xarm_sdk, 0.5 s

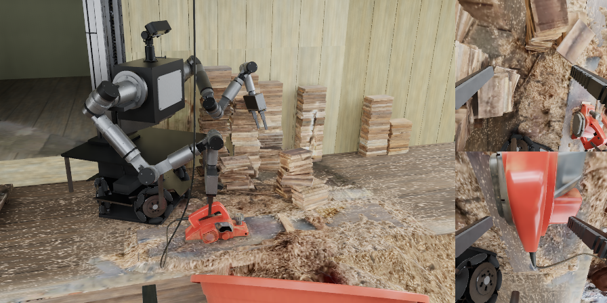R 338 -181 143, -7 -2 -100, 43 -90 -2, 92. L 396 400 329, 32 0 -95, 63 -75 21, 92. Camera 942 -1615 951, -32 88 -34, 94 34 0
right.set_servo_cartesian([338.5, -180.9, 142.7, -179.1, 4.0, 25.3])
right.set_gripper_position(850)
left.set_servo_cartesian([396.5, 399.9, 329.1, 167.5, -13.9, 43.1])
left.set_gripper_position(850)

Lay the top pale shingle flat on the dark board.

right.set_servo_cartesian([300.8, -198.5, 140.5, -179.9, 6.8, 27.0])
left.set_servo_cartesian([396.4, 399.9, 329.0, 167.5, -13.8, 43.1])
